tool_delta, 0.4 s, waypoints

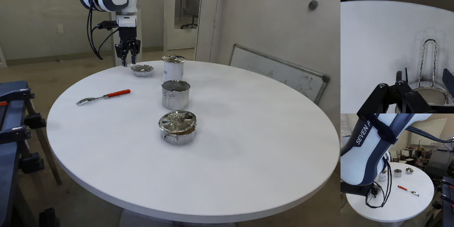R -173 326 975, -1 100 -1, 57 1 82, 54. Camera 361, 2 51 86, 100 -3 0

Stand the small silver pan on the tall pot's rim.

R500505508499500499500
